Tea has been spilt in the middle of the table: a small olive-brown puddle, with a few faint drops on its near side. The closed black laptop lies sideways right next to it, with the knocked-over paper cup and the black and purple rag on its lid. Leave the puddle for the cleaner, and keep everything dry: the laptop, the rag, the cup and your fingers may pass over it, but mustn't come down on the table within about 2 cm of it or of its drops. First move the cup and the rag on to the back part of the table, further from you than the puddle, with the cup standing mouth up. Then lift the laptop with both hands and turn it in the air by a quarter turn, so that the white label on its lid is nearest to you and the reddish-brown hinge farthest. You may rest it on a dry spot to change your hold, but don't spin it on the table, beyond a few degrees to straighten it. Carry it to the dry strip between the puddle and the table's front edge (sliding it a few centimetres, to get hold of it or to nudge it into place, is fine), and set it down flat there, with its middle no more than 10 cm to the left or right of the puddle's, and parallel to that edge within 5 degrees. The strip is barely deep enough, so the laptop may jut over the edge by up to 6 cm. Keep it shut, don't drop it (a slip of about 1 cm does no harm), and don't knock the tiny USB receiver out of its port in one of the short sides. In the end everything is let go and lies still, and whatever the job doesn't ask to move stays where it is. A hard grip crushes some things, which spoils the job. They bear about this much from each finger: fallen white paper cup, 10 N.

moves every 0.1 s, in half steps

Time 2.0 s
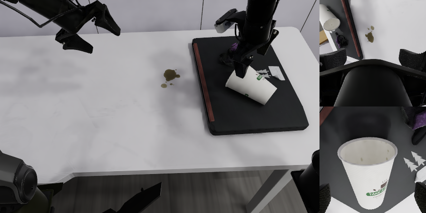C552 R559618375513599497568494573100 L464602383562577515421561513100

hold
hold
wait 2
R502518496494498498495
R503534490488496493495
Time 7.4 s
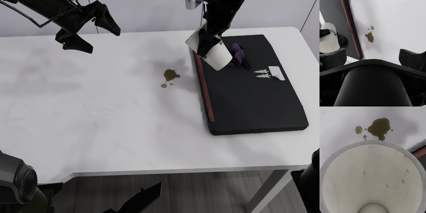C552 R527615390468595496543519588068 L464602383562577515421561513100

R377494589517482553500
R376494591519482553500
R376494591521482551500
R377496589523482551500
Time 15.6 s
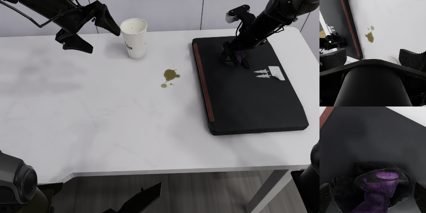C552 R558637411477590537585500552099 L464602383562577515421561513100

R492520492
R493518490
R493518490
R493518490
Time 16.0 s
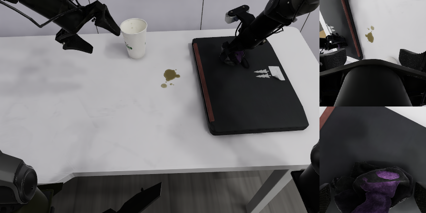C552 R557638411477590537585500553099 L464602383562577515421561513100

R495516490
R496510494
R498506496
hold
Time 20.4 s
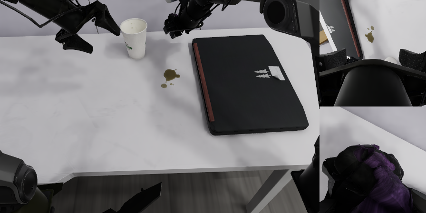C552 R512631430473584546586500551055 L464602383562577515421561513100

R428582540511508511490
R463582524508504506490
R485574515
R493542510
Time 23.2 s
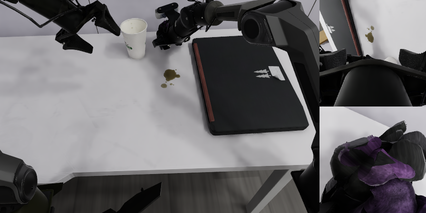C552 R505645434471581550587501549054 L464602383562577515421561513100

R502498500500500500540 L500500500500500500488
R502498500500500500540 L500500500500500500488
R502498498500500500539 L500500500500500500493
R500496498500500500519
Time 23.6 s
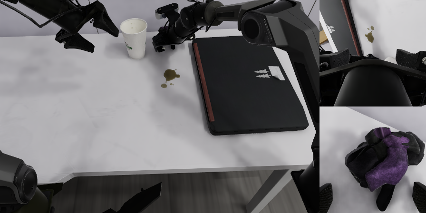C552 R505646434472582550587501549097 L464602383562577515421561513088

R500494498500500500505
R500490500
R506476492
R511460483
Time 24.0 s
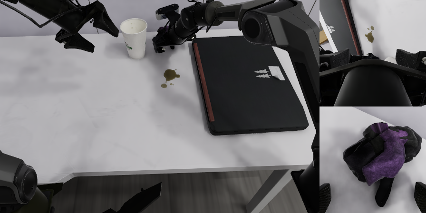C552 R506646433472582549587501549099 L464602383562577515421561513088

R526428465498502500500 L518504501498502508500
R539404454496502500500 L536510504495502514500
R569410446488508499500 L566518508494502526500
R593430443482514499500 L587524513496500534500
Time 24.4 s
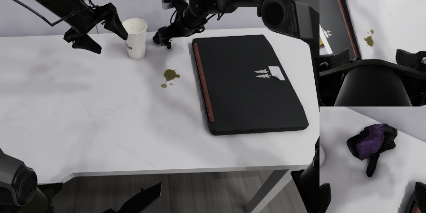C552 R512632426473583548588501547099 L471604383555583511417554513088

R615458445474520498500 L599526516502496536500
R625474447468522500500 L603526516506494536500
R625484447466524502500 L603526518512490533500
R625486447466526504500 L603524520516486529500
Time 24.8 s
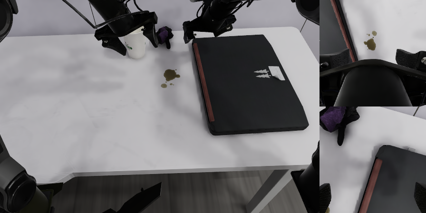C552 R533627418479590538594508533099 L488609384537592513407535512088

R625490449465528508500 L603524522521484523500
R623492449465528510500 L605522524525482517500
R623494449467530512500 L605520524527482512500
R621496449467530516500 L607520524530480506500
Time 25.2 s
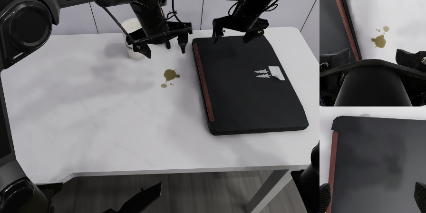C552 R554626411481595525598517513099 L505615386524593526403523507088

R619496449469532518500 L609520524532482500500
R619496449471534522500 L611520525532482496500
R617498451472534526500 L611520523533484490500
R615500451474536529500 L611520523533484486500
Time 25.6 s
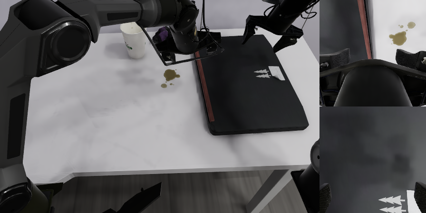C552 R576626405475595516595527488099 L522621389521588543403523502088

R613506453476536531500 L605528520529486482500
R609516450478536533500 L601536520527488478500
R570540464485524525500 L567544514519494483500
R533562476491512518500 L539548510511498489500
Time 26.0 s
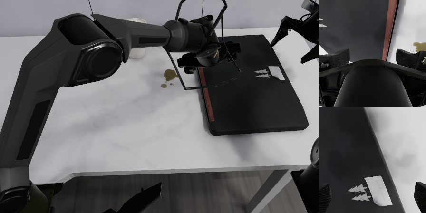C552 R594630399465593513586537466099 L535629391525580555405531498088

R501548486495502512500 L518528509506500494500
R490526495500498506500 L508510504
R494506502
R496500502 L502496500
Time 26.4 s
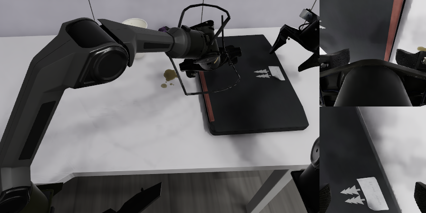C552 R593634398463592512586539466099 L537632392526579556405532499088

R494500500 L502496500
R494500500 L502496500
R494500500 L502496500
L502496500
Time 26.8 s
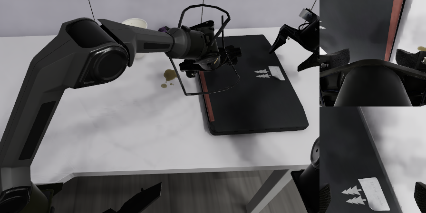C552 R593634398462592512585540466099 L537632392526578556405532499088

hold
L502496500
hold
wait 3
R500518500498500500463 L502514500
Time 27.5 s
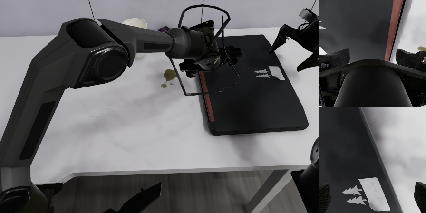C552 R593634398462592512585540466093 L537632392526578557405532499088

R498534502498500500463 L504532502
R498544502500500500477 L504544502
R498544502 L500556500
R500534502 L496552498
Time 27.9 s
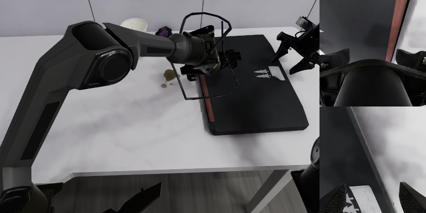C552 R593641398462592512585540466063 L538637392527577557406533500088

R500526504 L496542498
R498518504 L498532500
R496512502 L498526500
R492510502 L502522500
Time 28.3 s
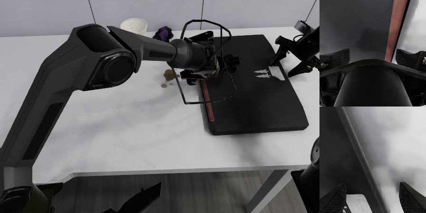C552 R593644398462592513585540466063 L538640392527578557406533500088

R490508501 L504520500
R486510499 L508518500
R482514497 L512512503
R480514497 L514508503
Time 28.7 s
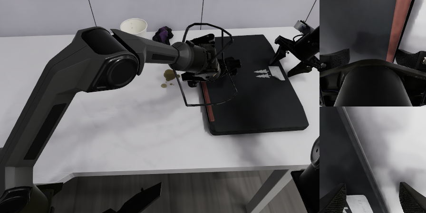C552 R593644398462592514585540465063 L539642392527578557406533500088

R478516495 L512508503
R476516495 L508510500
R474516492 L508510500
R465516488494496506500 L524500493500504496500
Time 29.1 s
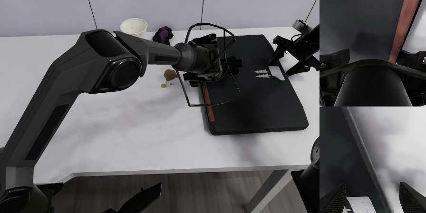C552 R591644399463592515585540466063 L540642392526578557405532499088

R457516481489496509500 L541488486501508490500
R440512472485494515500 L570470474503514480500
R426510464481492519500 L600448462506520470500
R410502457477492523500 L635410448508530458500
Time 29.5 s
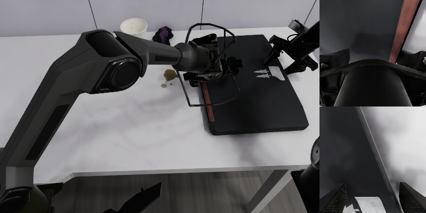C552 R588644399461591514585542467063 L540642392526578557405532500088

R395492450472490528500 L670372434513538447500
R375482445470488534500 L697330419520546435500
R357472438468486538500 L724286405525554423500
R346464435465484542500 L741254392529560416500
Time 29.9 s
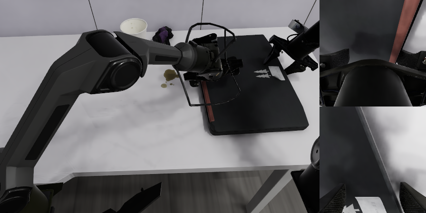C552 R588644399461591514584542467064 L540642392526578557405532500089

R336456432465482546500 L755218381533566408500
R337452436467482546500 L753208381535566408500
R337448438467482546500 L753196383538566406500
R337450436467482546500 L751198382538566406500
R337446436467482546500 L751188384538568406500
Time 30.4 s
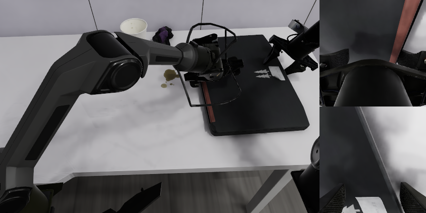C552 R588644399461591514584542466065 L540642392525578557405532499090

R337446438467482546500 L751190384538568406500
R337446436467482546500 L751190386540568406500
R337446438467482546500 L751190388540566404500
R337446438467482546500 L751190388540566404500
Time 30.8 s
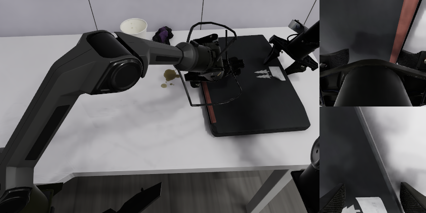C552 R588644399461591514585541466065 L541642391525579556405531499090

R335446438467482546500 L749190390540566404500
R335446438469482546500 L749190390540566404500
R335446438469482546500 L749190390542566404500
R335446438467482546500 L749190390542566404500
R335446438469482546500 L749192390540568404500
R335446438469482546500 L749192390540568404500
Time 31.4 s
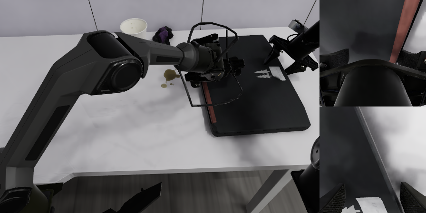C552 R588644399461591514585541466065 L541642391525579556405531498090

R335446438469482546500 L749192390540568404500
R335446438469482546500 L749192390540568404500
R335446438469482546500 L749192390540568404500
R500500500500500500500 L500500500500500500500
hold
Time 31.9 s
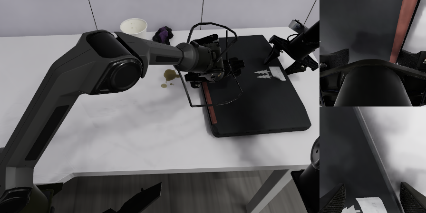C552 R589644399461591514585541466064 L541642390526579556405532499089

R488496497 L512488501
R484496497 L524480501502504494500
R484496497 L526478502504504492500
R484496497 L524478501504504492500
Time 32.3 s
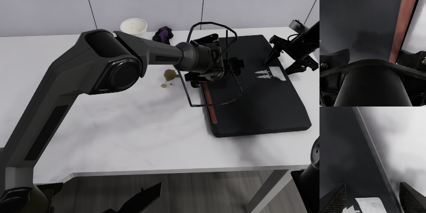C552 R589644399461591514585541466063 L541641390526579556405531499088

R505496490496494502500 L496484504494498492463
R525496485496492498500 L466488506488494491463
R529492486496492498500 L466480506479500479477
R531490490496494498500 L474472504472506468500
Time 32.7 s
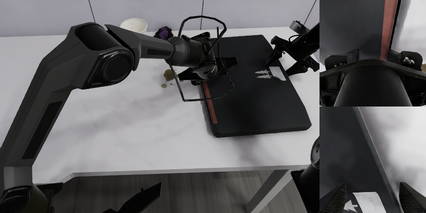C552 R589643397460591511585542467063 L536641390529582550407536496051

R530490498 L474482504466510464500
R526494504 L468498504462512464500
R522496503 L468512502466512470500
R518498503 L474516498469510474500
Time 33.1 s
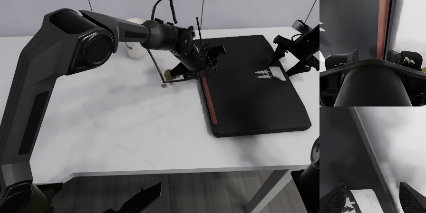C552 R591643397460591511585542468063 L533639391548582532415552493051

R518498503 L484510499481506483500
R518498503 L490510493488504491500
R514498501 L491514489492502500500
R510498501 L489516489492502502500
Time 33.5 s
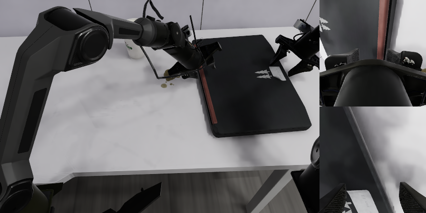C552 R592643397461591511586540468063 L533638392554580528418557493051

L488514491492500502500
L488514493492500502500
L490512493494500502500
L492510498
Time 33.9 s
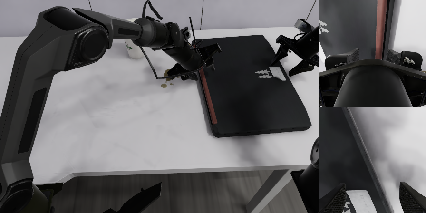C552 R593642397461592511586540468063 L532639391554580526418557492051

L494508500
L498504500
hold
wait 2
R500504502 L506512496
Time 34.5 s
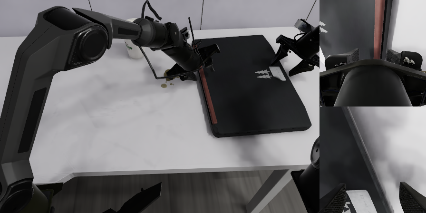C552 R593642397461592511586540468063 L532640391553581525418557492051

R500510504502502502500 L514518495500502500500
R498512504 L514518497
R498512504 L514512501
R494512504 L518500505
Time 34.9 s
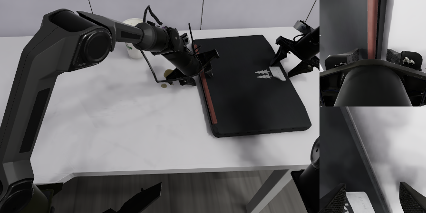C552 R593644398460591511586541469063 L531644389552582523417555491051

R492512504 L522494507506500496500
R488514501 L524496505506500498500
R484516499 L524498505
R482516497 L524500505
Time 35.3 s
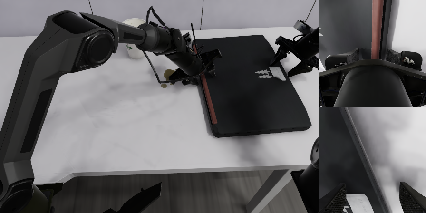C552 R593644398460591512586541469063 L533644390553581524418556491051

R478516495 L522500503
R476516495 L520500503
R474516494 L518500501
R465516488494498506500 L524494497504502496500
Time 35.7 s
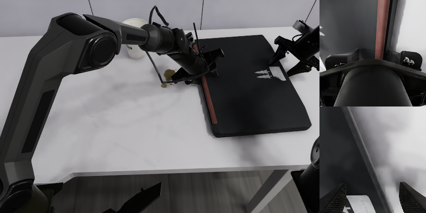C552 R592644398461591513586541469063 L535644391553581525418556491051

R455516483492498508500 L530486496504502494500
R437514474487496513500 L545472491506504492500
R424512465481496519500 L561458486509504488500
R408502457477494525500 L583426485513504481500
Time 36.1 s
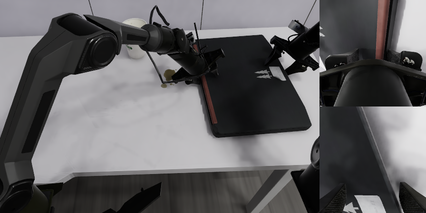C552 R589644399459591512585542470063 L535644391553581525418556492051

R393492450474492529500 L605394482518504473500
R375482443470490534500 L623360481524504465500
R355472437468488540500 L641324480529504458500
R344464435465488544500 L651296479533504450500
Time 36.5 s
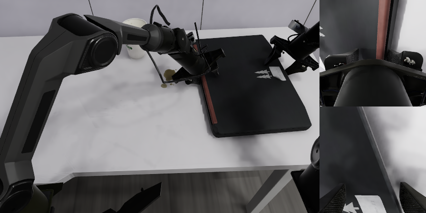C552 R589644399459591512585542470064 L536644391553581525418556491053

R334456430465486546500 L661268479537504444500
R336452432465486546500 L661256481539502442500
R335450436467486546500 L661244485542502440500
R335444438469484546500 L661234485544502438500
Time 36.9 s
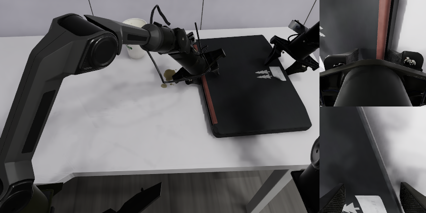C552 R589644398460591512585542469065 L536644390553581524418556492054

R335442438469484546500 L661226487544500438500
R335440438469484546500 L661224487544500438500
R335436438469484546500 L661222487544500436500
R335432438469484546500 L659218487544502436500
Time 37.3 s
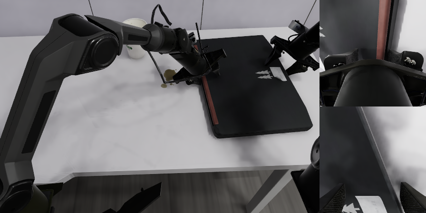C552 R589644398460591511586541469065 L536644390552582524417556491054

R333428440471484548500 L657216489546502437500
R333424442471484548500 L657212491546500437500
R333422444473484549500 L655206493546500435500
R333418444473486549500 L655202493546500435500
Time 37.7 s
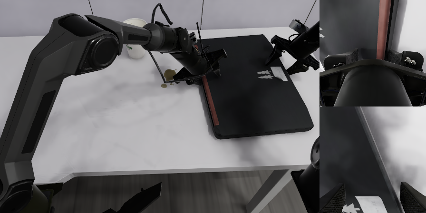C552 R589643398460591511586541469065 L536643389552582523417555491054

R333416444473486549500 L655198493548500433500
R333414444473486549500 L655196493548498433500
R333414446473484549500 L653192493548498433500
R333410446473484549500 L653186493548498433500
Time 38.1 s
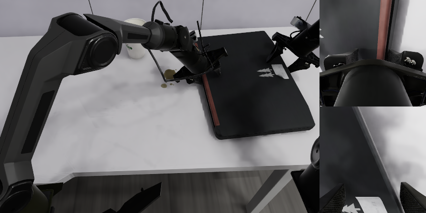C552 R589640398461591512586541469065 L536642389552582523417555491054

R333408446473484549500 L653180493548500431500
R335404448473484549500 L653174493548500429500
R335402448475484549500 L651168493550498429500
R335402448475484549500 L651162493550498427500
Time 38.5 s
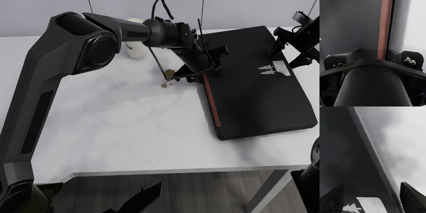C552 R589636398460591512586541469065 L536640388551583521416554490054

R337402448475484547500 L651156495550498425500
R337412448475484547500 L650160497552498425500
R500500500500500500500 L500500500500500500500
R500500500500500500500 L500500500500500500500
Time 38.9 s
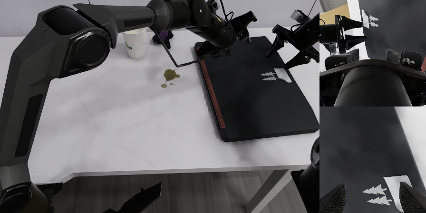C552 R586634396457590508584543468063 L551613388567567532429571499051

R535530510507502490500 L450614499483500525500
R538528508505506490500 L460600500485500521500
R514514505502502496500 L486530501496500508500
R502506502 L504490502
